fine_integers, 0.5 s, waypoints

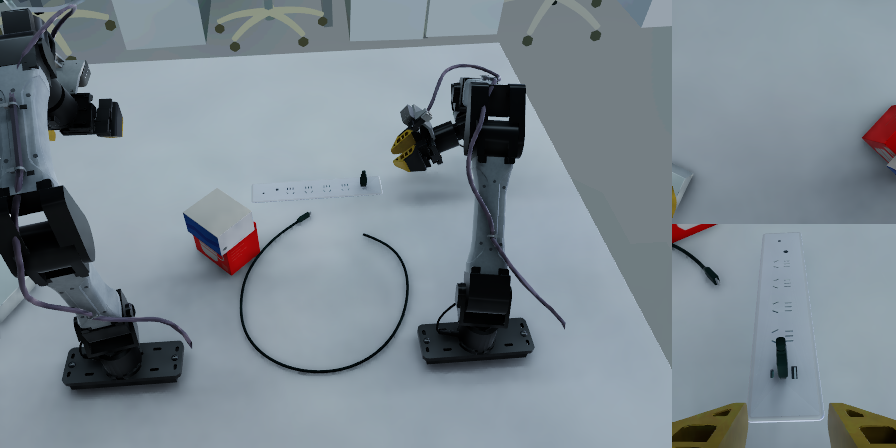R 432 -229 85, -1 91 -42, 100 0 -2, 33. L 272 348 318, 46 -2 -89, -2 -100 1, 94. Camera -552 -19 968, 67 -5 -74, -8 -100 0
43170,-22880,8463,-15288,-15037,-9562,3313,27192,34838,31761,30378,-315,7362,9400

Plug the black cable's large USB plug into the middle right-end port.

42996,-23004,8191,-15264,-15418,-9388,3378,27200,34837,31781,30374,-315,7377,9400
